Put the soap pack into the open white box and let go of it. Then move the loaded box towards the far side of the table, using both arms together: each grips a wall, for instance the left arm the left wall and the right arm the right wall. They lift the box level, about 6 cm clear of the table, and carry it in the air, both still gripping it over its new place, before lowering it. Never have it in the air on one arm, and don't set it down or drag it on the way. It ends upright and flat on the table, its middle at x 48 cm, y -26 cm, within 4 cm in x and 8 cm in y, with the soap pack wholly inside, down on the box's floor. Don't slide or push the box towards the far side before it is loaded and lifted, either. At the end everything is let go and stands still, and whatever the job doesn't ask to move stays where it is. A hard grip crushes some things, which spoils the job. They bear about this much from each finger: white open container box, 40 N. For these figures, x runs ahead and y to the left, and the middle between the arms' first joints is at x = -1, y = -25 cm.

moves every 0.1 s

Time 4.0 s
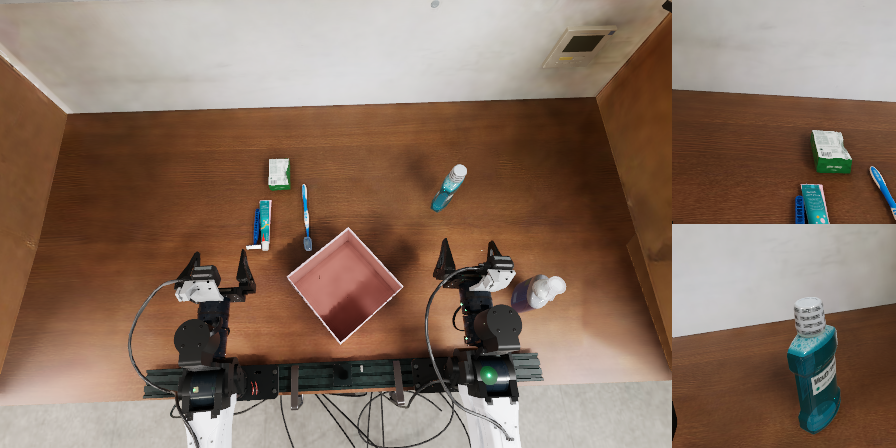C570 R566678306502509600599513497096 L439680302498507600600493503095

L504504511494500500500
L508508523489500500500
L512515539479500501500
L512508549476498501500
L513500558477497501500
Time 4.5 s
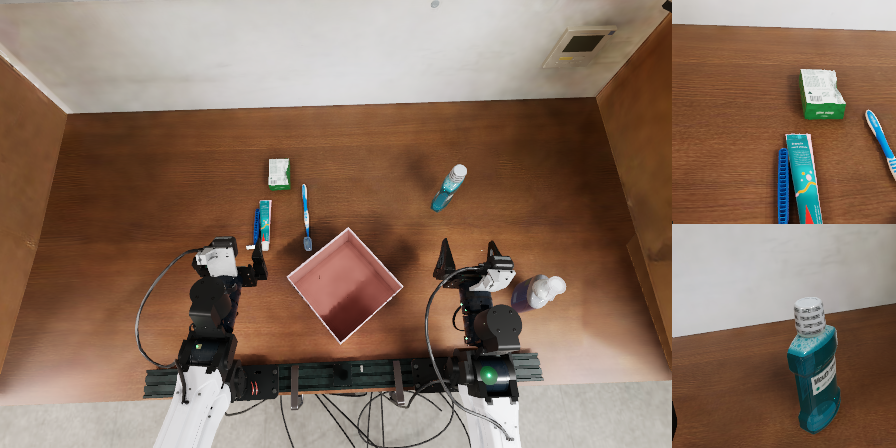C570 R566678306502509600599513497096 L445690313501538592600495500095

L513497562478497501500
L514497564478497500500
L516497564479498500500
L518497567480498499500
L519499567479499499500
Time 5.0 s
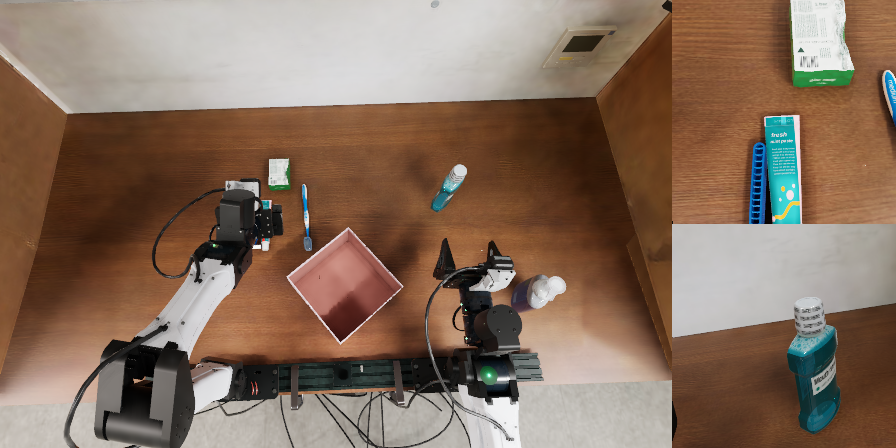C570 R566678306502509600599513497096 L452699336499575566600500502095

L520500568479499499500
L522500569480499498500
L521498559485499498500
L518497548490499497500
L513493531497500497500
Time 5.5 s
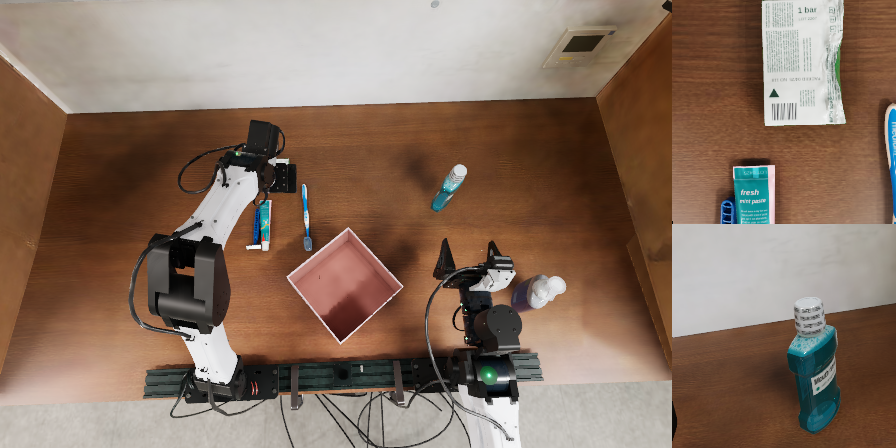C570 R566678306502509600599513497096 L458704356496592538600504502095

L509491521502500497500
L507491511503500497500
L506492509503500497500
L505493508502500498500
L505493508502499498500
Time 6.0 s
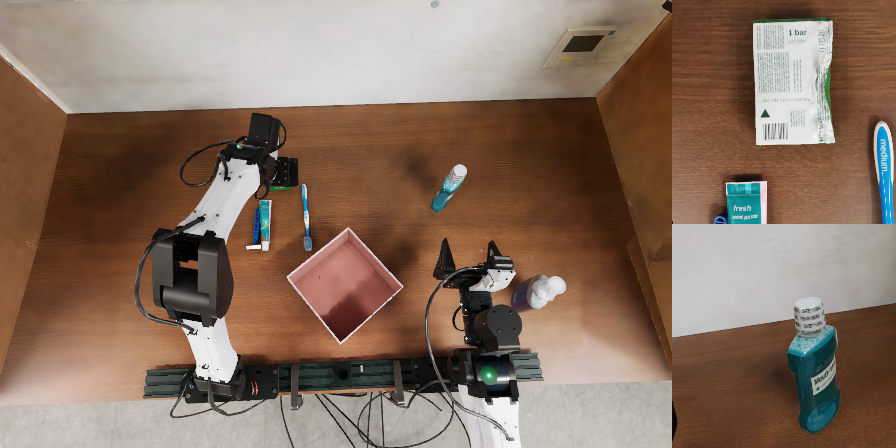C570 R566678306502509600599513497096 L458703358497592538600502502095

L504495507
L503499504
L502501501
hold
hold
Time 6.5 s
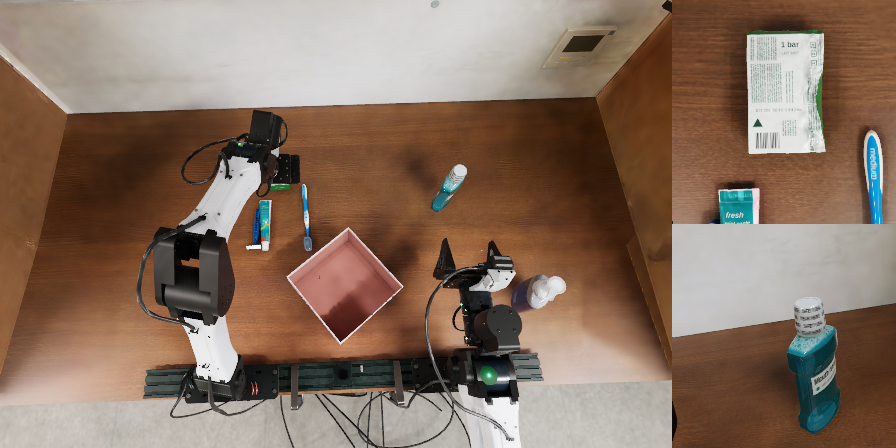C570 R566678306502509600599513497096 L460702360498592540600501503095

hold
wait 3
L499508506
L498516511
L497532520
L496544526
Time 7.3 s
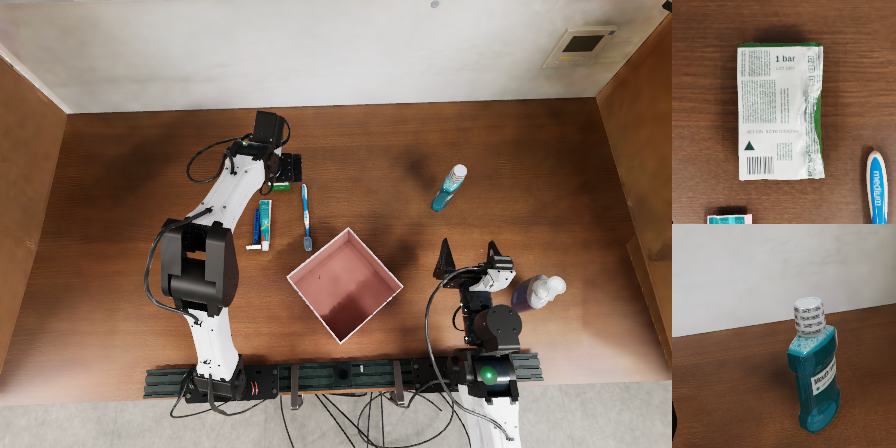C570 R566678306502509600599513497096 L460706363498592540600501503095

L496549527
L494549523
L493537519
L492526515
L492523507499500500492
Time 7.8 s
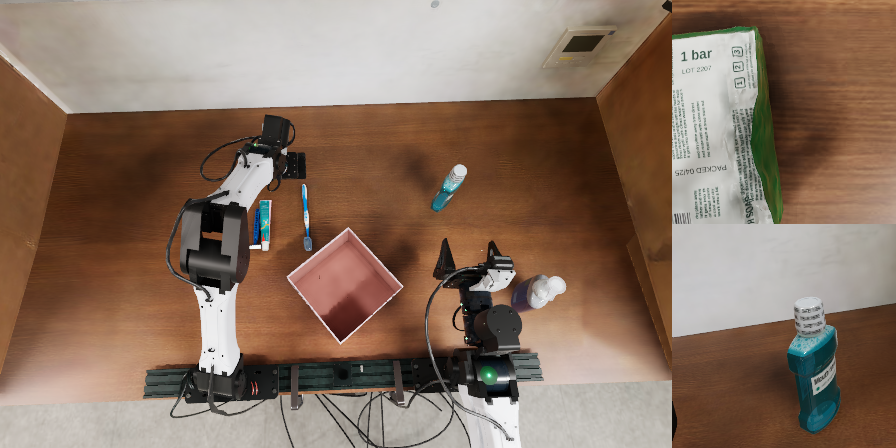C570 R566678306502509600599513497096 L461721373498591542600500503095

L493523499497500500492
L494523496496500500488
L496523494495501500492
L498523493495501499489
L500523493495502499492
